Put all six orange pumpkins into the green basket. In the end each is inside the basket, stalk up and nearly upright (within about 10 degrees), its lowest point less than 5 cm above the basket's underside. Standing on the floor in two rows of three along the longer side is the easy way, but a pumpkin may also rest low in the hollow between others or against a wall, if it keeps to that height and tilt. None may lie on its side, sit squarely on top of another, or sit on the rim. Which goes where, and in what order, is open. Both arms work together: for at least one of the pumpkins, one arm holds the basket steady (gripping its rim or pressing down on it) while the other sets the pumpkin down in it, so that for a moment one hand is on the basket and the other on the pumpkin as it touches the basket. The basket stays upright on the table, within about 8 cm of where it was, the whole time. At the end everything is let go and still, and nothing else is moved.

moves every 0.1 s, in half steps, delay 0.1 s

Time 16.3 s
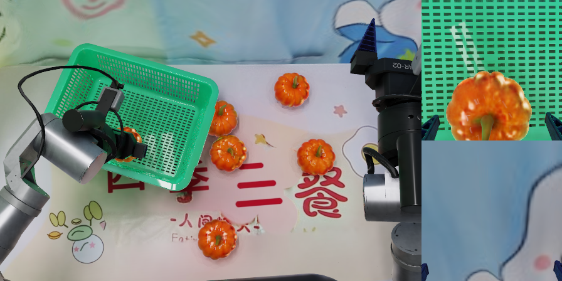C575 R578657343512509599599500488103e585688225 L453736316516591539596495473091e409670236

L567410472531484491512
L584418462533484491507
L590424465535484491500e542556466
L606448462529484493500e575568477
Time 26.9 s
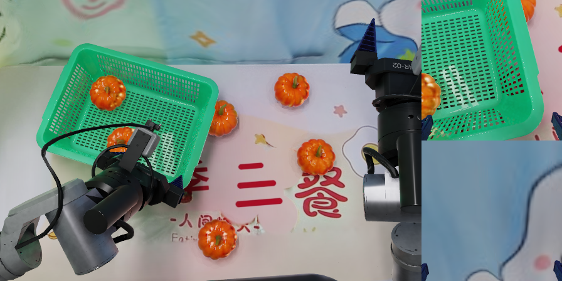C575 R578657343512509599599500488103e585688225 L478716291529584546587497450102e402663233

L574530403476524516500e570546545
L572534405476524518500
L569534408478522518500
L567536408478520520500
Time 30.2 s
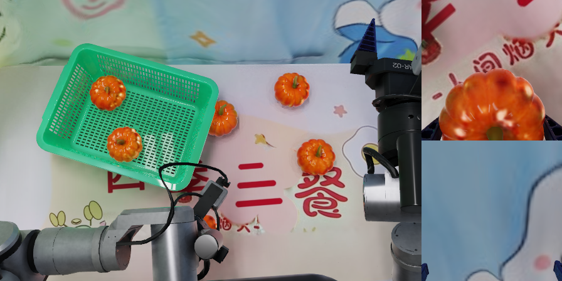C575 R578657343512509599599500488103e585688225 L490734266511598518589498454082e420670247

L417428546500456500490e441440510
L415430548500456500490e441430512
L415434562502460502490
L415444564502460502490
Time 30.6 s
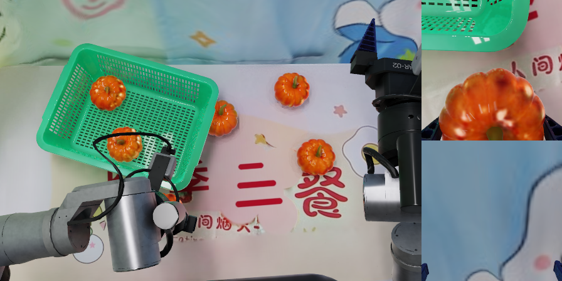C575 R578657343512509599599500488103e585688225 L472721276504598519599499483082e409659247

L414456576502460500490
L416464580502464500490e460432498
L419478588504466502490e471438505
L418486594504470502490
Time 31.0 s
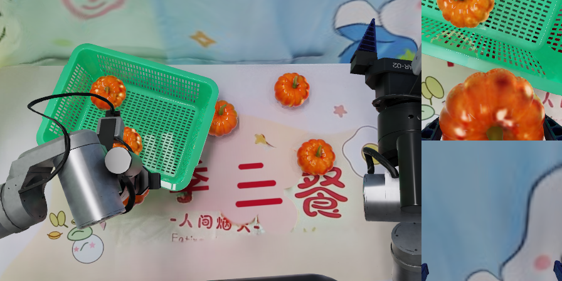C575 R578657343512509599599500488103e585688225 L455713292498598521599500510082e402650246

L426500593502474500490
L428504599504474500490
L432508600504478502490
L432508602504478502490
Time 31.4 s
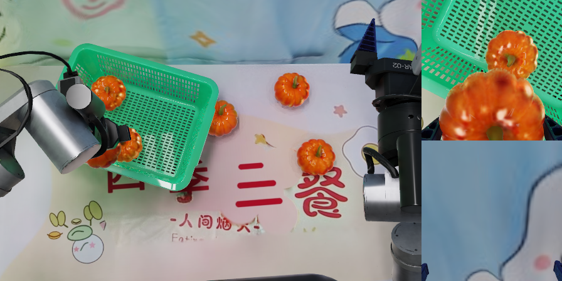C575 R578657343512509599599500488103e585688225 L442715308495598521597500525082e403646248

L441508589504480500490
L447508573502482500490
L472504541502490502490
L490498515
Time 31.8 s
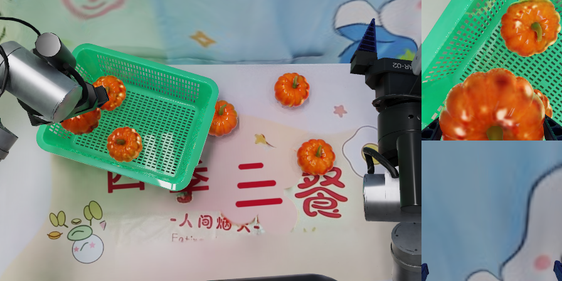C575 R578657343512509599599500488103e585688225 L430717325490597522593501538082e408646254

hold
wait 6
L496536496
L491572489
L488598479
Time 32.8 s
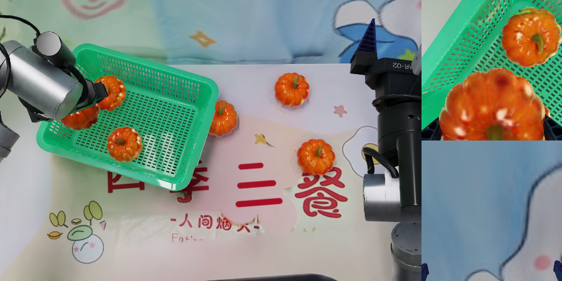C575 R578657343512509599599500488103e585688225 L430723325490597523593500538082e409648254

L488598483
L495584489
L499570494
L502552500
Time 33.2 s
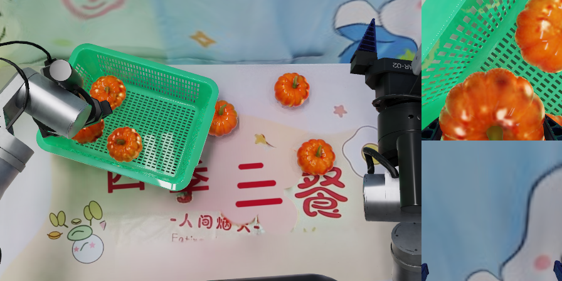C575 R578657343512509599599500488103e585688225 L429739324491597523593500538082e411655252

L502544500
L504534502
L504528502
L502520504
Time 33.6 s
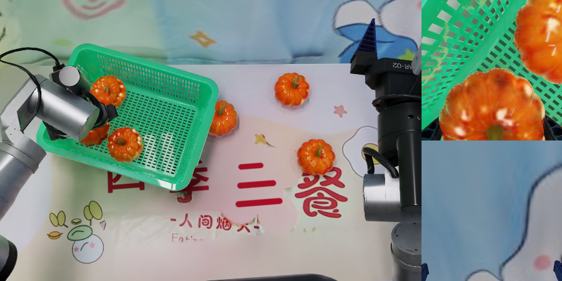C575 R578657343512509599599500488103e585688225 L430746325490597522593500538082e415658253

L502516504
L502508502500502500514
L502504500500502500509
L500502500500500500505e504510496
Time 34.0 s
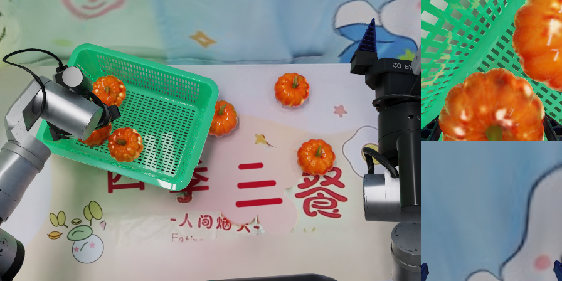C575 R578657343512509599599500488103e585688225 L430748326491597523593500538091e417659254

hold
L500504496
L498504496
hold
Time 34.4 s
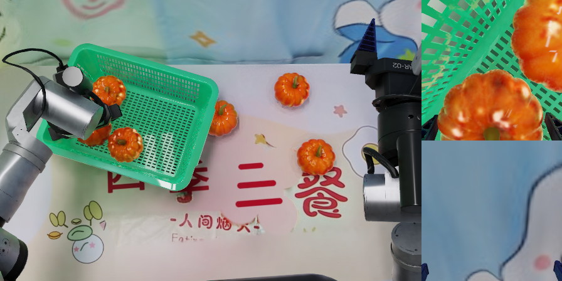C575 R578657343512509599599500488103e585688225 L430748326490597523593500538091e417660253

hold
hold
R476524496490492501500 L504480502
R453548489480484502500 L508460505
R431568485472474499500 L507428507506494497500
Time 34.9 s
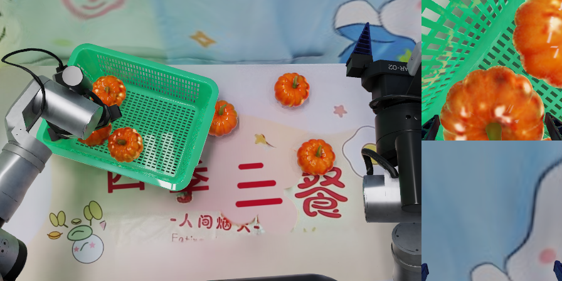C575 R574662342507516598600500493103e587688226 L430745325490597522593501538091e415659252

R421578484468468499500 L506408503513488495500
R423582484466466497500 L493416485522480496500
R427580487467464493500 L487432471529472495500
R431578487469464489500 L484452454527470495460
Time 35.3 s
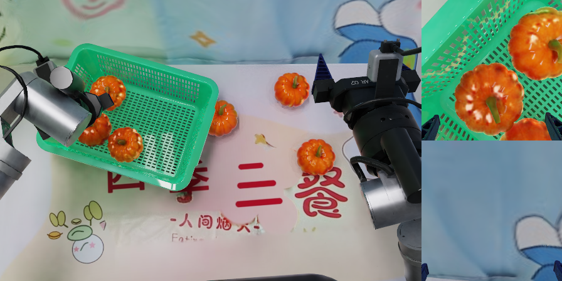C575 R557679338483540590598499519103e592684229 L428728323488593534585492552091e405655245

R433578487471464489500 L487462452527470493460
R433576487473464487500 L489476445525470492468e461516424
R437576488473462485500 L490482441525468492487e471522425
R437576488476462483500 L490492437523466492500
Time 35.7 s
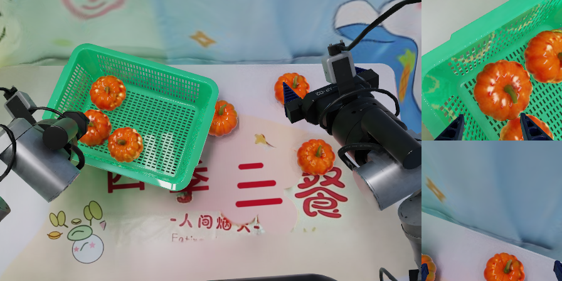C575 R542695335465559572589497546103e595680237 L425722313482586548569476568046e396656230

R439574490478462482500 L488494437523466494500
R437574488478462482500 L492500437520468496500
R441572488480462480500 L492502437520470496500
R443572488482460478500 L500504462510484497500
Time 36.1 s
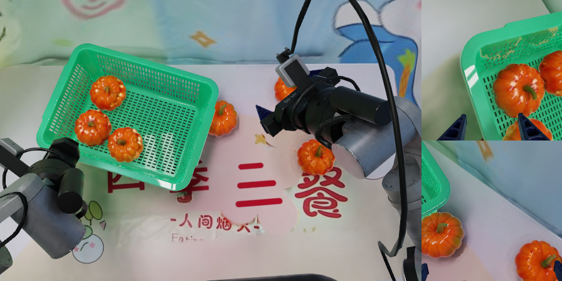C575 R530710332456574551571494570103e592676248 L422721301471577557549461578046e393660219

R441572488482460476500 L506504484
R441572488484462476500
R441570488488460477500
R449564489490464477500
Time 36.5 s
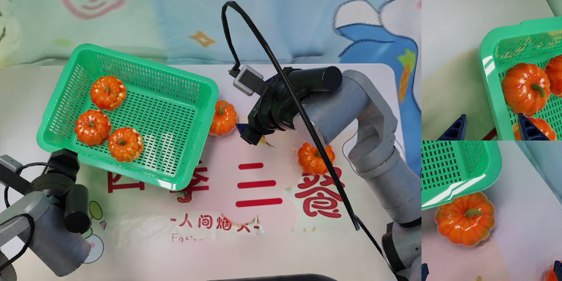C575 R517725330458586530546492588103e583672258 L422722299471577556548461578046e393661215

R455558491492468477500
R474532495495482487500
R494510499
hold
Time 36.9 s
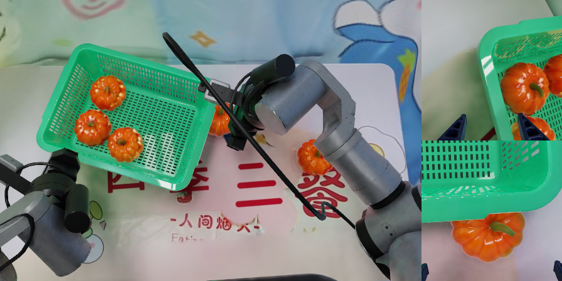C575 R512732328463591521533492594103e574670264 L422721299471577557548461578046e393661216

hold
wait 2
R489524505499500492500 L495512510
R479552510495502485500 L490526519
R475558508495500487500 L486530521500498500494
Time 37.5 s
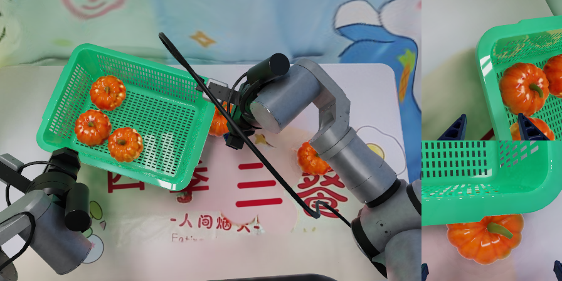C575 R509737330468593520533491594103e570669265 L422724301471577557548460578046e394662216

R483550508497500490500 L486528519500498500494
R487540507497502492500 L488524519
R487534505499500494500 L488520517
R493528505 L491518513
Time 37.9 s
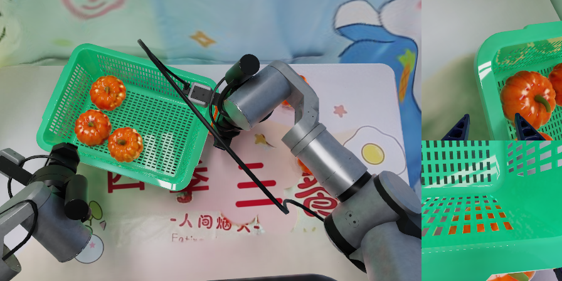C575 R506746331473595518532491594103e560668267 L420729305471577556547460579040e395664217

R494524501 L491516511
R494518501 L493514511
R494516501e491488509 L493512511
R498508502500500498467e497488510 L495508506500500502468
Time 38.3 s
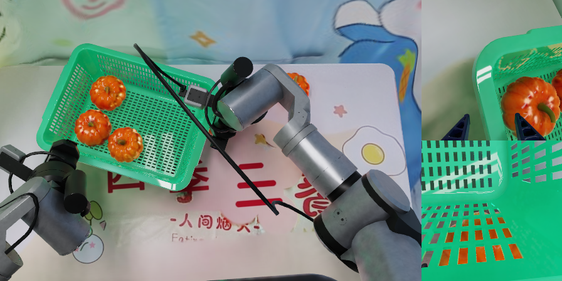C575 R504750332473594518532491594103e557667268 L418732307471577556547460579040e396665218

R504502502500500498467 L498502502500500502468
R500500500500500500478 L498500500500500500481
R502502500500500500484 L498500500500500500491
R502502500500500500484 L498500500500500500491
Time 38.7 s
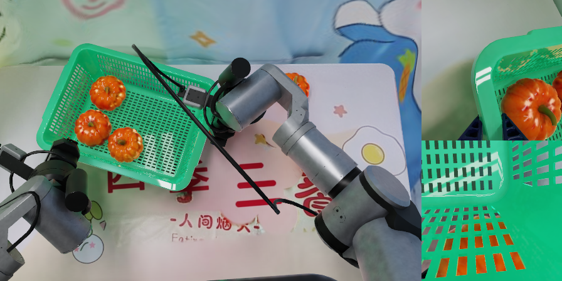C575 R504750332474595518532491594086e559667268 L418732307471577556547460579018e396665218

R500500500500500500484 L498500500500500500491
R515482489
R530462479500500498490
R539434470500500496490
R540414466500500496490
R527398473498500496490 L502500498
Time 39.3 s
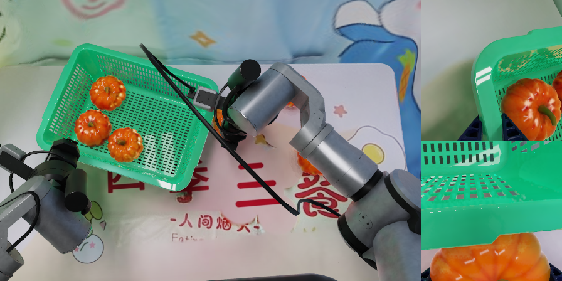C575 R513738326477596518533491594086e568666268 L418732307471577556547460579018e396665218

R512390477498500496490 L507500495
R475394485502506496490 L515500487
R451406487502512498490 L524502482
R412444491504518502490 L530504481
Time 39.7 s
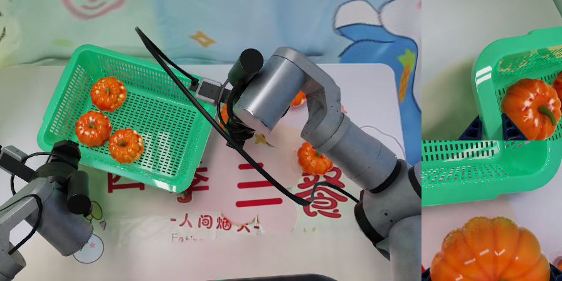C575 R511718322481597518538491592086e568662271 L420732305470577557547460579018e397666217

R394478499506524505490 L530504479
R400504496504522504490e431480511 L530502479
R417512502506518505490e445476511 L528502481e515520491
R460510502504508500490 L521502486e513518493
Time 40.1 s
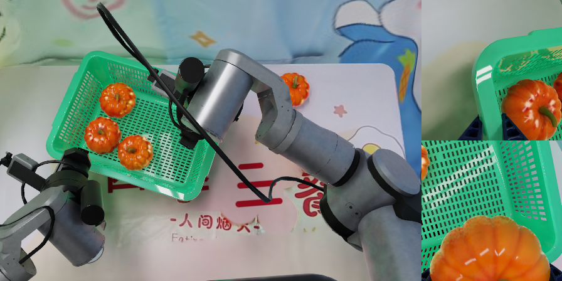C575 R492716322480595524552490585086e557659273 L425732302470577556547460579018e398668217

R488502499 L515502489
L509500495
Re504492504 L506502497
Re504492504 L504502498
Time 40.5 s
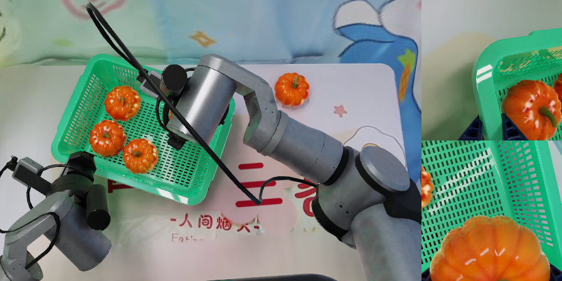C575 R489716322481595525554489583086e554657274 L427732301470577556547460579018e400670216

L504502498
L502502498
L502502498
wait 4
R502538502
R502576504
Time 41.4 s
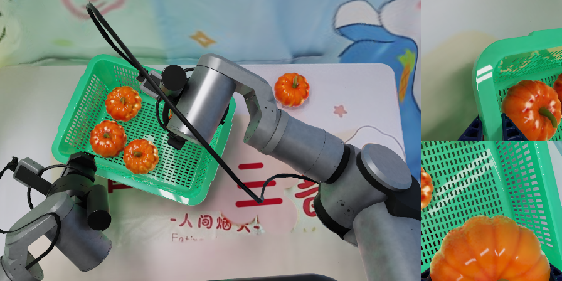C575 R488718323480595526554489583086e554658273 L427732300470577556547460579018e400670216

R508598499498502498490
R506598501
R506584501
R506570499
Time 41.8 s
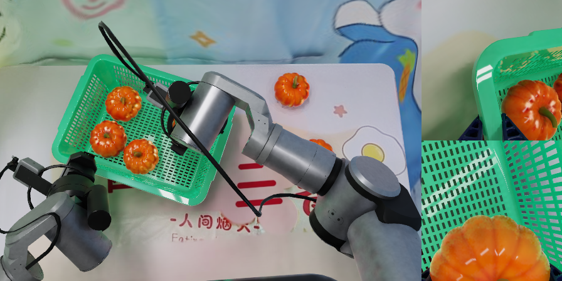C575 R489737323481595525555489583086e553663270 L427732300470577556547460579018e400670216

R504552500
R506544499e496500500
R504534500e498496504
R506528503
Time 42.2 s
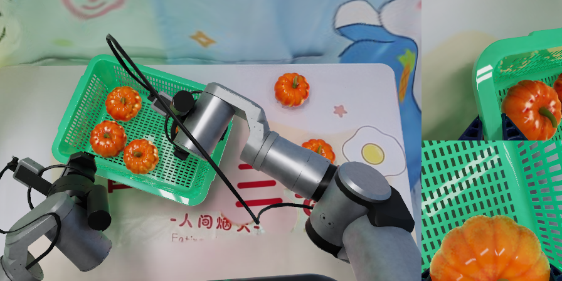C575 R490747324481595525555489583086e551664269 L427732300470577556547460579018e400670216

R502520500
R500518498
R500512498
R502510496
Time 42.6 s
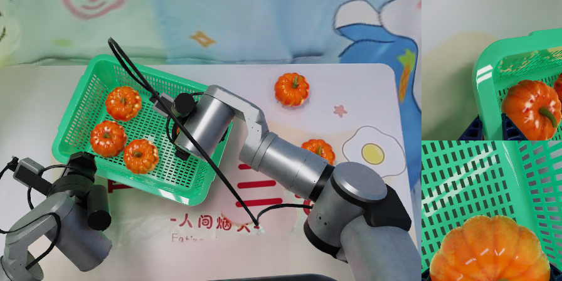C575 R490749324481595526555488583086e550664269 L427732300470577557547460579018e400670216

R503508494
R503508494
R503508494
R503508494
R503508494498502500514
R503508494498502500507
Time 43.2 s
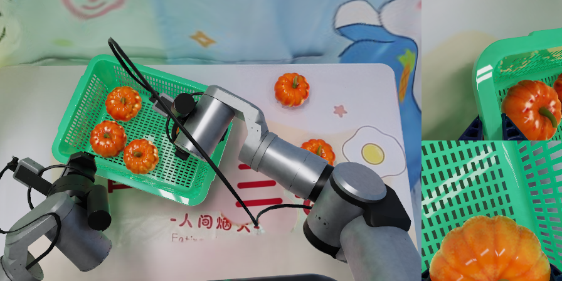C575 R490749324481595526555489583088e550664269 L427732300470577557547460579018e400670216

R503506494
hold
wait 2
R496482498
R495462493
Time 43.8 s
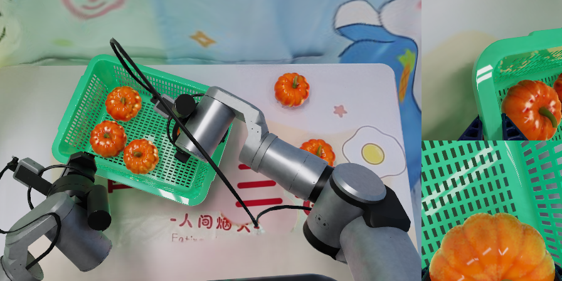C575 R490749323482595525556489582093e551664269 L427732300470577556547460579018e400670216

R492432495504500502500
R490414495e536470526
R498398500507502511510e550468525
R507390507511504513510
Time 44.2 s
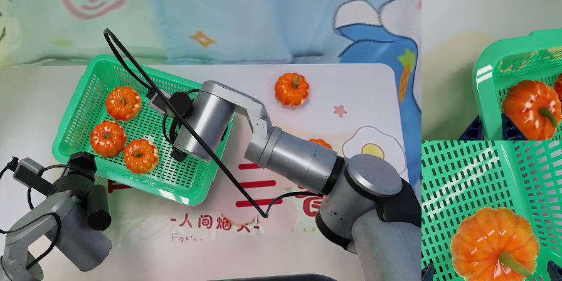C575 R490736322480594527557489581094e556661272 L427732300470577556547460579018e400670216

R512392503511506515508
R508394503510504517500
R510414503509504513500
R508432503507504511500
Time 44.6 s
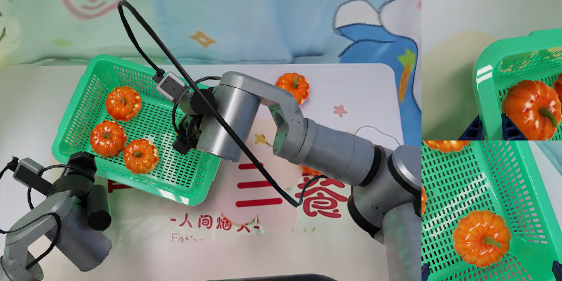C575 R493713323471589535562489578101e567656274 L427732300470577556547460579018e400670216

R504462500505502507500
R502488502
hold
hold
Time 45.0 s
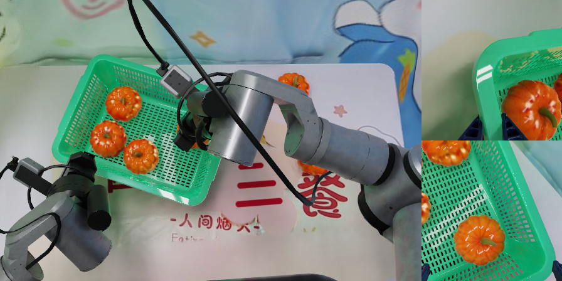C575 R493708323469588537563490577101e571656274 L427732300470577556547460579018e400670216

hold
R507502507500504502500e504504496
R524514524497514510500e520522484
R550526547496528520500e537544468
R590544565497540526500e555560447
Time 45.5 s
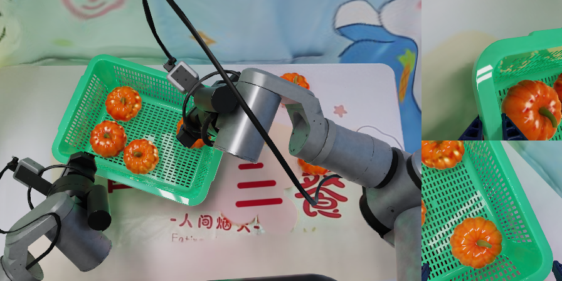C575 R496710326467586539569494573101e573659272 L427732300470577556547460579018e400670216

R630560571500550524500e567566430
R668572565500556518500e568564420
R688574549501554514500e563554414
R692570531503548506500e556542417
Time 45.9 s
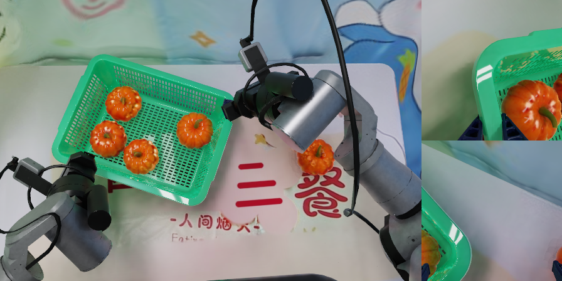C575 R529724341471580552591507540101e586671257 L427732300470577556547460579018e400670216

R665558514504538500500e543528432
R606536503502524500500e524516456
R544514500500510500500e510506483
R510500501
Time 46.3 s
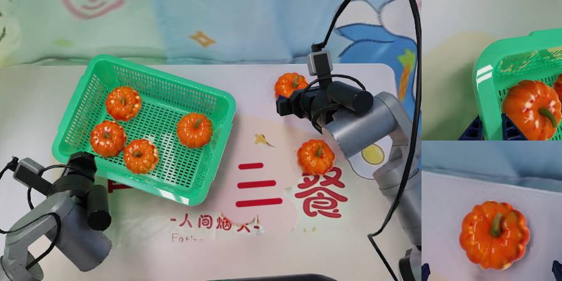C575 R552732342481579558597506522101e593677247 L427732300470577556547460579018e400670216

hold
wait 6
R493526513502500500500
R487552527504500502500
R487562525504500502500
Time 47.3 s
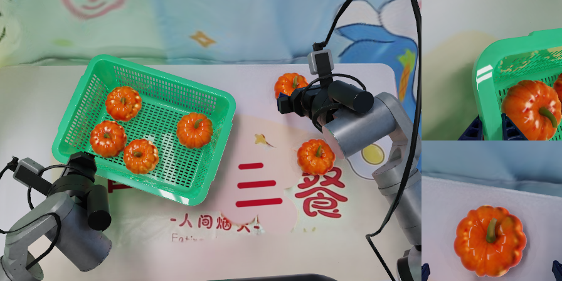C575 R550736346480578560597507523101e591677247 L427732300470577556547460579018e400670216

R494554521
R494544516502500500500
R497538514
R497532510
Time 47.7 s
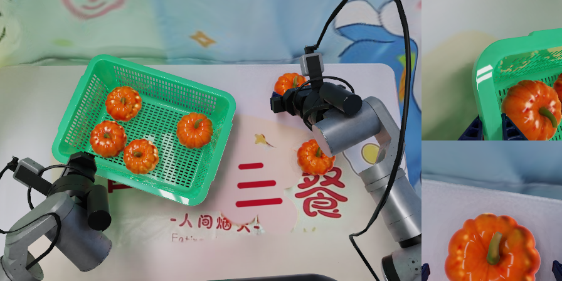C575 R549745350480576561597507523101e586679248 L427732300470577556547460579018e400670216

R497526510502500500500
R497520508
R500518504
R498510502500498500469
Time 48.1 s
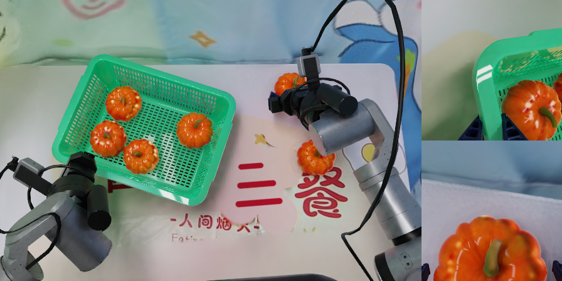C575 R549749351480576562597507523101e584679249 L427732300470577556547460579018e400670216

R498506500500498500469
R500502500500500500479
R502502500500500500485
R502502500500500500486
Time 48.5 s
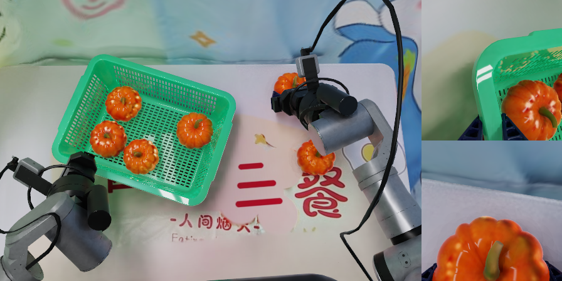C575 R549749352479575562597507524085e584679250 L427732300470577556547460579018e400670216

R500502500500500500486
R486476503
R473448505500496500490
R439418512502490500490
R418410512500488500490
R400406512502486502490
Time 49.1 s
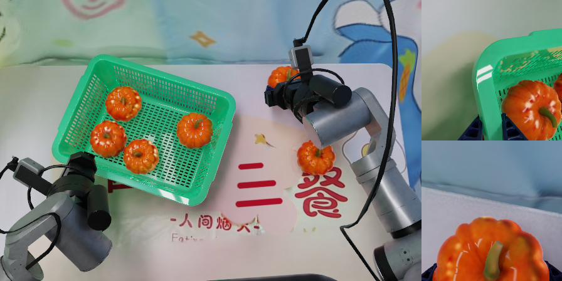C575 R541739352478576560596507527085e583677253 L427732300470577556547460579018e400670216

R399410510502486502490
R395416504502484502490
R391418501502484502490
R387440485502484502490
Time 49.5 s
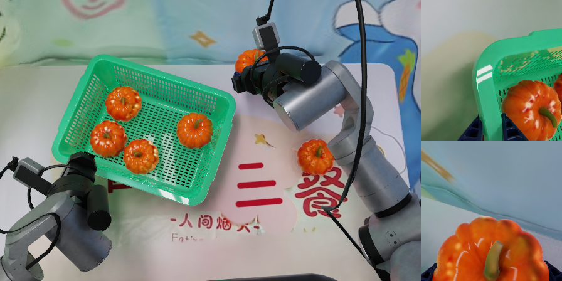C575 R518720354470576558592507538085e574673261 L427732300470577556547460579018e400670216

R380456470502484502490
R380484452500484500490
R383498444502484500490
R386510436502486500490
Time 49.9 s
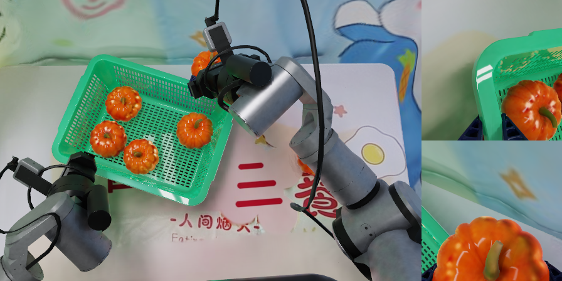C575 R494715345463575555587508548085e564671264 L427732300470577556547460579018e400670216

R386510438502486502490e457496504
R397508444500486502490e465486511
R414510453500488498490
R452506475500494500490
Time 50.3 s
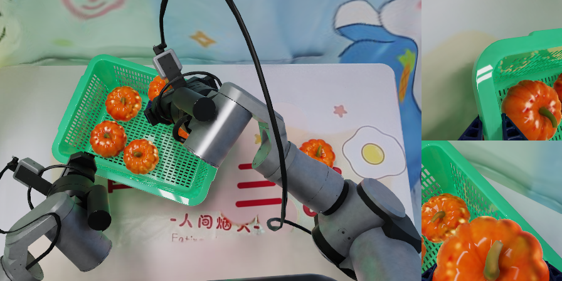C575 R473717333458575551583508556085e556671264 L427732300470577556547460579018e400670216

R487500493
R504500502
hold
hold
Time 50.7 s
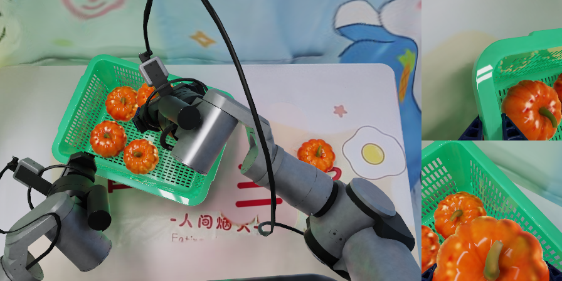C575 R471717333458575551582508557085e554672263 L427732300470577556547460579018e400670216

hold
R500536496
R503574494
R505596488
R505592490498500496490e502502498
R501576494e497492508
